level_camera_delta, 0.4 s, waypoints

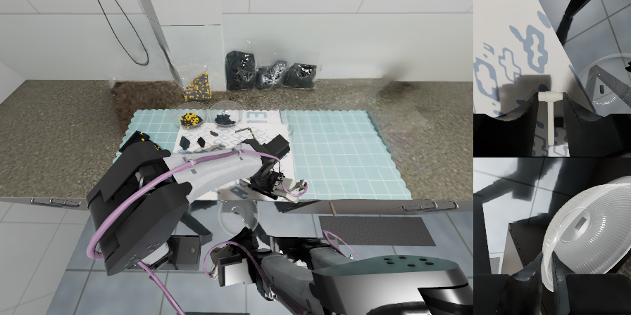R 28 629 -11, -30 88 37, -31 -46 83, 9. L 99 536 136, 41 88 -24, -51 0 -86, 31. Camera 561, -1 89 45, 100 1 0

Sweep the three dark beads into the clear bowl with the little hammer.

R500500500500500500491 L478500457497465500496
